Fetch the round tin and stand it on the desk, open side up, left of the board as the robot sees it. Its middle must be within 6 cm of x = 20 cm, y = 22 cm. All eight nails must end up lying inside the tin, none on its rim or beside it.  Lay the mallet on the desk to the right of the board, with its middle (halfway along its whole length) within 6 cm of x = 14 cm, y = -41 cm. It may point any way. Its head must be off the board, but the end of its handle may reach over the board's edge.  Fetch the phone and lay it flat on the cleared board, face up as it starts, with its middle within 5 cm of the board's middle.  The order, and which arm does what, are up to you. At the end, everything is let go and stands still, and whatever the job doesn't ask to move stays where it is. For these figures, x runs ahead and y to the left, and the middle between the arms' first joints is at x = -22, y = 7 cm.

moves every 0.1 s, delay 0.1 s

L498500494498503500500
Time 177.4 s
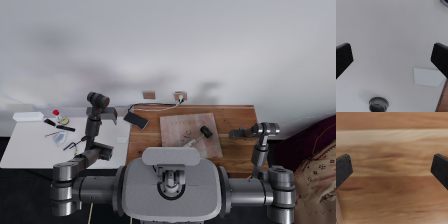C559 R611802381500597526600501497094e624785315 L396795404499600503600501500093e389769348

L497500488496506500500
L492500466488516501500
L486500447482526502500
L483502439480529505494
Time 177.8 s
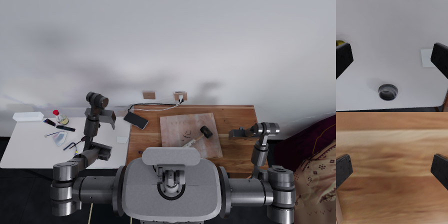C559 R611802381500597526600501497094e624785315 L394794394497600491598501482093e385769347

L481503436479531508494
L482512438481530510494e446496483
L479522440482529511495
L486519460488519508500
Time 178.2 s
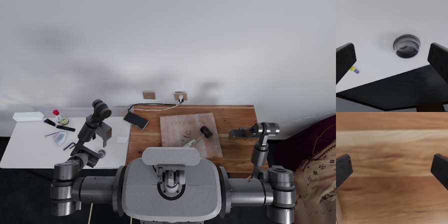C559 R611802381500597526600501497094e624785315 L385798368475591468580502440085e370768342

L494513479495510504500e480496493
L498507491498504501500e484493499
L499502498
hold
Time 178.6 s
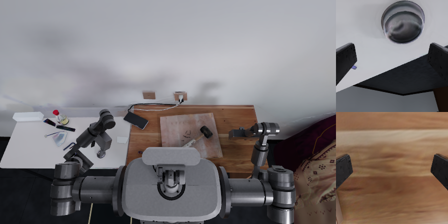C559 R611802381500597526600501497094e624785315 L382803358464587465571500429084e363768338

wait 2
L503501499
L506500498
L510504498e494493506
L513508497e491490507
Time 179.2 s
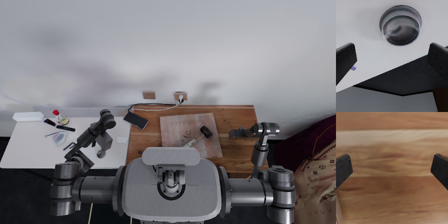C559 R611802381500597526600501497094e624785315 L384803358465587465571500430084e364768338

L507514498
L502520500
L500514501e486489503
L500509499e484485507
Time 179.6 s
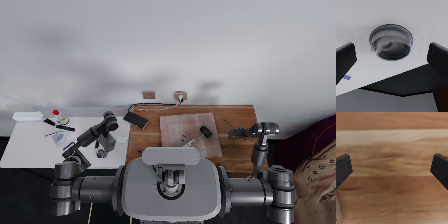C559 R611802381500597526600501497094e624785315 L387809358465587465571500429084e361766339

L499503500
hold
hold
hold
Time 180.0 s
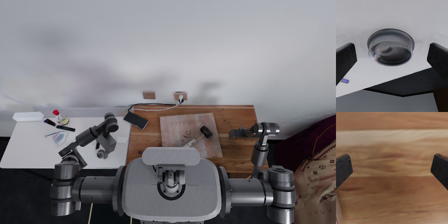C559 R611802381500597526600501497094e624785315 L387811358465587465571500429084e357763341

L500501500
L500502500
L500502500
L500502500e493491505
L500502500e492489506
L499502500
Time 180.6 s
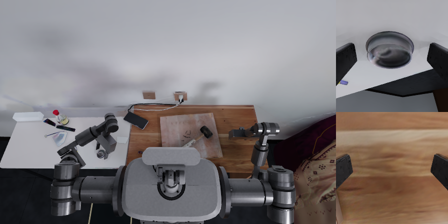C559 R611802381500597526600501497094e624785315 L387812358465587465571500429084e356762341

L500502500
L500500500
hold
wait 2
L500500500500500500460
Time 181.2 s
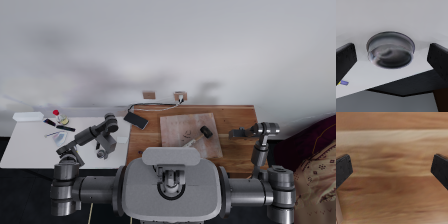C559 R611802381500597526600501497094e624785315 L387812358465587465571500429084e355760342

L500500500500500500460
L500500500500500500460
L500500500500500500460
L500500500500500500460
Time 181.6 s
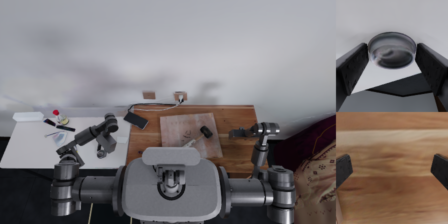C559 R611802381500597526600501497094e624785315 L387812358465587465571500429055e355760342

L500500500500500500460
L500492500
L500483500
L500481501
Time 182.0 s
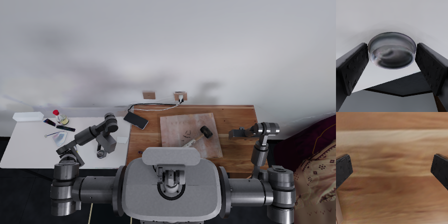C559 R611802381500597526600501497094e624785315 L387810357465587465571500429055e355760342

L500481501e494485511
L500489501e494487509
L499497501
hold
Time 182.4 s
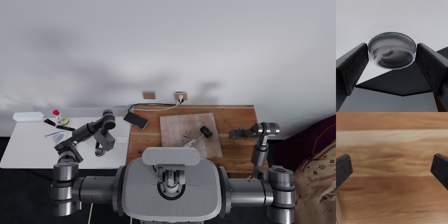C559 R611802381500597526600501497094e624785315 L387803358465587465571500429055e354756346

hold
L505494502
L511489503
L531493510
L549498517e541497529
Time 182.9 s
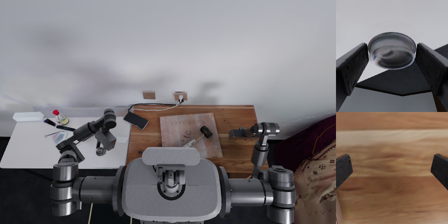C559 R611802381500597526600501497094e624785315 L391801359465587465571501430055e358756349

L559499520e550496531
L562498522
L564499521
L563499521
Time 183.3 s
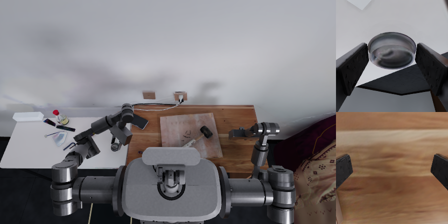C559 R611802381500597526600501497094e624785315 L415801367464586464571500430055e380755360

L563499521
L563499521e567492511
L564499521e569490507
L564499520
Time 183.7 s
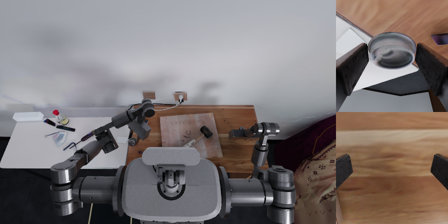C559 R611802381500597526600501497094e624785315 L442801376464586464571500429055e406751367

L553504517
L542511514
L525517508e532497493
L507521503e516509490
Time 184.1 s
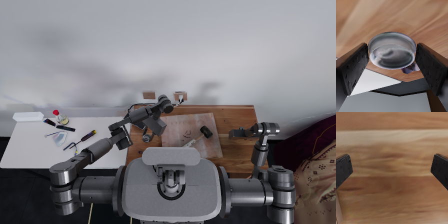C559 R611802381500597526600501497094e624785315 L463804383465587465571500429055e427744368

L503515500
L501508499
L500504499
hold
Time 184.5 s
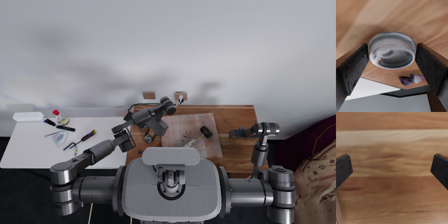C559 R611802381500597526600501497094e624785315 L464809384465587465571500429055e431745366

hold
hold
L500500500500500501518
L500500501500500501518
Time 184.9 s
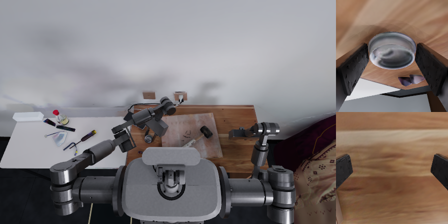C559 R611802381500597526600501497094e624785315 L464810383465587465571501430057e431746366

L500500500500500500511
hold
hold
hold
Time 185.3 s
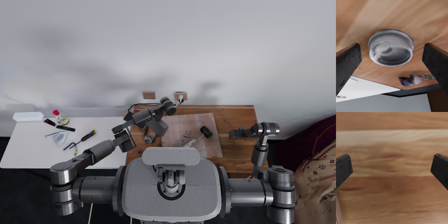C559 R611802381500597526600501497094e624785316 L464810383464587465571501429072e431745366

R500492500 L500493500
R500484500 L500486500
R493476501499493500500 L495473501
R487472502498485500500 L490462502
R476483503498472499500e510484527 L472473507
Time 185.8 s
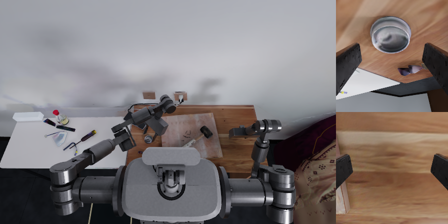C559 R608794381497597524600502505094e625782323 L464802383464587465571501429072e429744367

R465494504497462499500e510486522 L453487510
R463499503495458498494 L442495512500500500506
R462499503496458497494 L439499513500500500506
R461499503497458496490 L437501513500500501507
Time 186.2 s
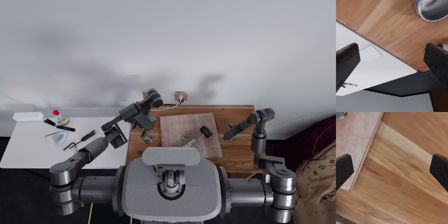C559 R594792382489598514581501559090e627776334 L444795389465587466570501429077e414744370

R461499504497457496492e497481530 L437501513500500501505
R462499504498457495490e496479531 L440500512500499500507
R462499504499457495492 L444500511500499500505
R461499504499457495490 L464500507500499500506
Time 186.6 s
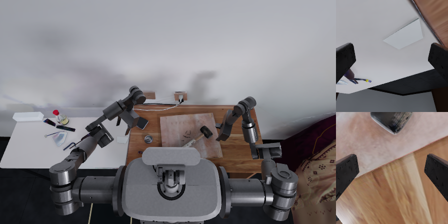C559 R577792383490600502527500596077e624768346 L417796393464586465570501429087e394745370

R461499504500457495491 L482500503500500500505
R462499504502459495490 L493500502
R463499503502460496492
R474499502501472497490
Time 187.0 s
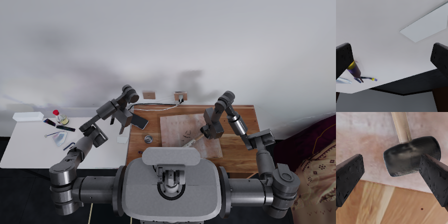C559 R561792385498600499463500593064e615760356 L410796395464587465570500429093e387744369

R484500502501484498491
R493503501501492499500
R499505500
R500504500
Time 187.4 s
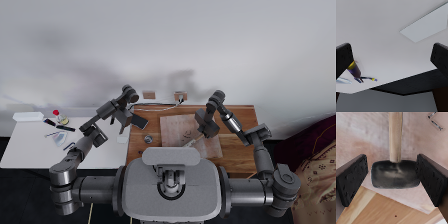C559 R555792386501600500443500582056e611757360 L410796395464587465570500429093e387744369

Re496505496
Re496504497
hold
hold
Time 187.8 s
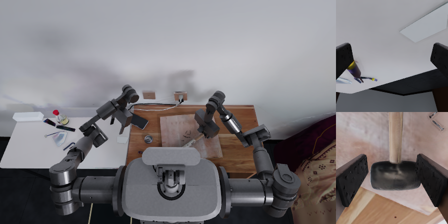C559 R555793386501600500442500582056e610758359 L410796395464587465570500429093e387744369

hold
R497502499
R493505499
R491515498500499500500
R490523497
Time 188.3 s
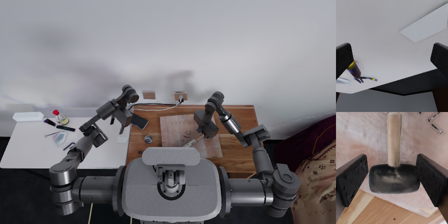C559 R553795385501600500442500582056e609759358 L410796395464587465570500429093e387744369

R495526498
R499526499e499517484
R500519500e497515486
R500512499
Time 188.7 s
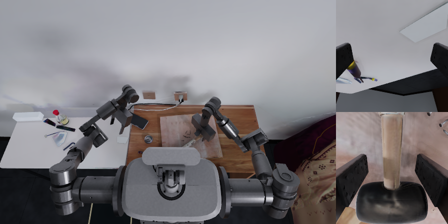C559 R551805385501600500442500581056e609764354 L410796395464587465570500429093e387744369

R499504499500499501460
R500501500500499500460
R501500500500500500465
R500500500500500500480
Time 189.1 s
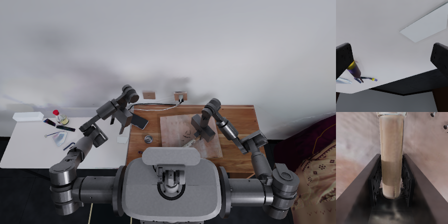C559 R551807385500600500441500581020e609766352 L410796395464587465570500429093e387744369

R500501500500500500482
R500500500500500500482
R500500500500500500482
R500493500
R500485500
R500483501
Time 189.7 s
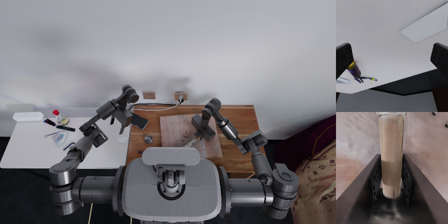C559 R551806385501600500441500581020e608765353 L410796395464587465570500429093e387744369

R500482500
R500490500e493499501
R499498500e495502498
hold
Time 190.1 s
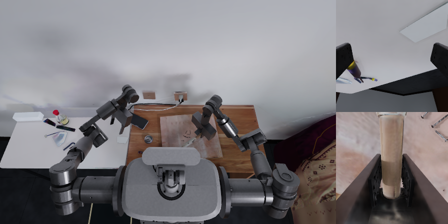C559 R551800385501600500441500581020e607763355 L410796395464587465570500429093e387744369

hold
hold
R508500501500499500490
R515500501
R537500503500496500490
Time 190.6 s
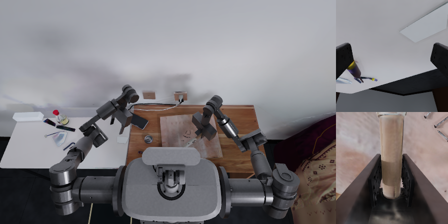C559 R553800385500600500441500580020e609764354 L410796395464587465570500429093e387744369

R558500504500492500490
R569500504500492500490
R571500504500492500490
R571501505500492500490
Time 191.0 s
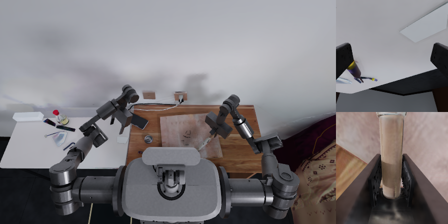C559 R577800386500600500431500573020e629763350 L410796395464587465570500429093e387744369

R573501505500492499490
R572500504500492499490e550492474
R573500504500493500490e547491471
R564508503500494500490
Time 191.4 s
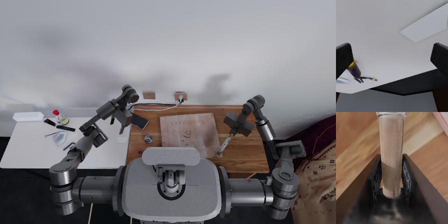C559 R607800388500600500421500562020e652759340 L410796395464587465570500429093e387744369

R558515503500494500490
R534521502500497500490
R513524500
R503518499
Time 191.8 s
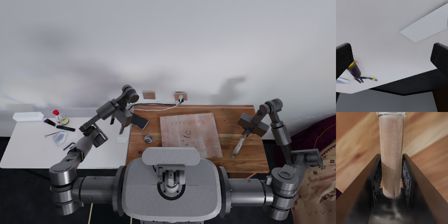C559 R626807389500600500417500557020e665757330 L410796395464587465570500429093e387744369

R501510499
R501504500
hold
hold
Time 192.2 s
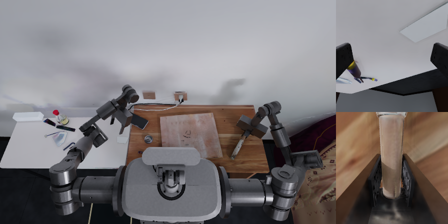C559 R626811389500600500417500556020e665758328 L410796395464587465570500429093e387744369

hold
R500500501500499500520
R500500501500499500520
R500500500500500500511
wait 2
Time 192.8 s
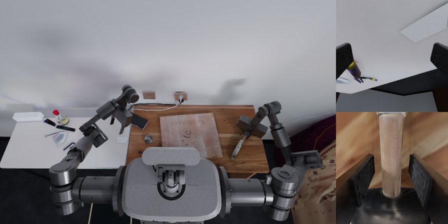C559 R627811389500600500417500556039e665758328 L410796395464587465570500429093e387744369

hold
R500492500
R500484500
R498471500
R496461500500501500500
R478474499500506500500
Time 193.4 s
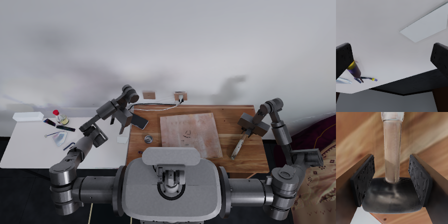C559 R627802389500600500417500556039e664756331 L410796395464587465570500429093e387744369

R460490497500510500500
R443498495500513500500
R433500495500515500500e445521523
R429500494500515500495e440519523
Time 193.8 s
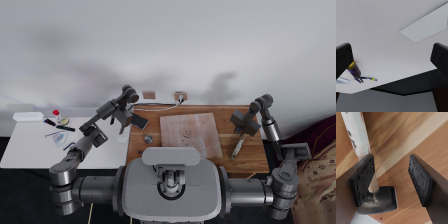C559 R608797387500600500429500571039e651759340 L410796395464587465570500429093e387744369

R429500493500516500495
R430499493500515501494
R430500493500515501495
R430500493500516500493
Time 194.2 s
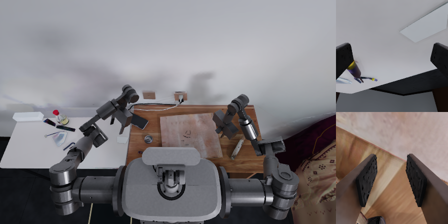C559 R578796385500600500450500586033e625765349 L410796395464587465570500429093e387744369

R430499493500516500494
R430499493500515500494
R430500493500515500495
R430499492500515501494
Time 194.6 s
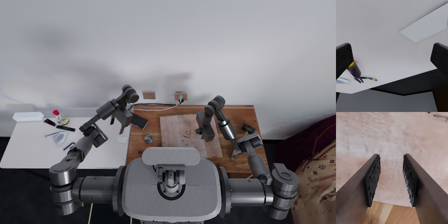C559 R549797382501600500473500596025e599766351 L410796395464587465570500429093e387744369

R431499492500515501494
R449507494500512500500
R466514496500507500500
R483515498500503500500e494501497
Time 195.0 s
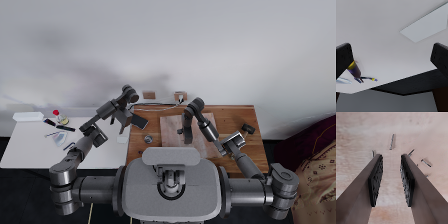C559 R525799380500600500493500600020e578765349 L410796395464587465570500429093e387744369

R496512499e504502500
R500507499
hold
hold
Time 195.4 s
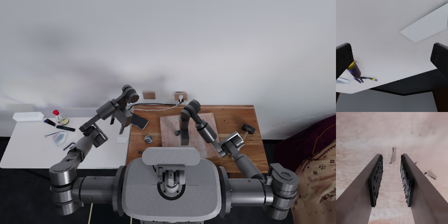C559 R522803380500600500495500600020e577766348 L410796395464587465570500429093e387744369

hold
R502502500
R505504500
R504510500
R501515500
